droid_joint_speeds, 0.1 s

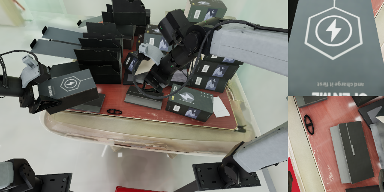R joints 33 88 75 -49 -15 -25, 289 -68 179, 24 47 -85, 88 -47 -1, 98. L joints 17 74 52 -53 46 79, 268 266 152, 38 -64 -67, -90 -41 -11, 94. Camera -77 0 555, 61 -8 -79, -7 -100 4

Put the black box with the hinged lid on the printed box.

[-0.73, -0.39, -0.09, -0.44, -0.19, -0.38, 0.00, -1.11, -0.06, -0.07, 0.72, -0.43, -1.08, 0.15]
